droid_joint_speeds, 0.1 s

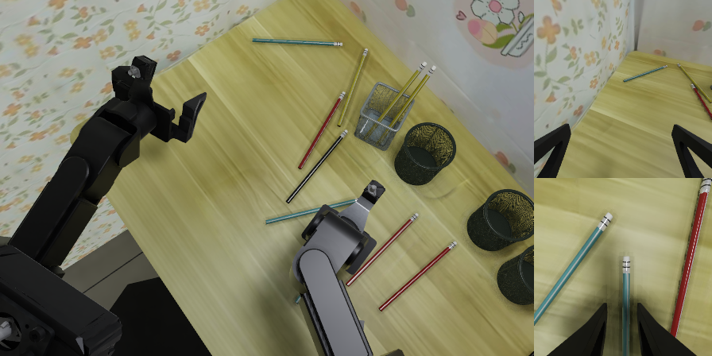R joints -20 19 55 -92 -30 -58 70, 501 -124 29, 30 -3 -95, -12 -99 0, 28. L joints -5 -5 1 105 5 1 -33, 550 234 152, 92 2 -39, 2 -100 0, 99. Torso joints 40. Base. Camera 253 -126 908, 29 18 -94, 52 -85 0

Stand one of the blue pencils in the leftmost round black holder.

[0.04, 0.03, -0.03, 0.01, -0.08, 0.10, -0.15, 0.71, 0.00, 0.00, 0.00, 0.00, 0.00, 0.00, 0.00, 0.01, 0.000, 0.000, 0.000, 0.00]
